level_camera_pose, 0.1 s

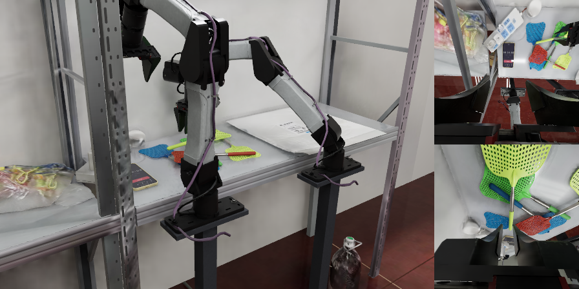R -106 507 1386, -4 100 4, 74 5 -67, 24. L -228 276 1141, -29 88 37, 81 2 59, 87. Camera 580, 0 38 93, 100 0 0
R473627596496600504574505433024 L443569535471588537581502559087

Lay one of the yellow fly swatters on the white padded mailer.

R475630594501600500575500433024
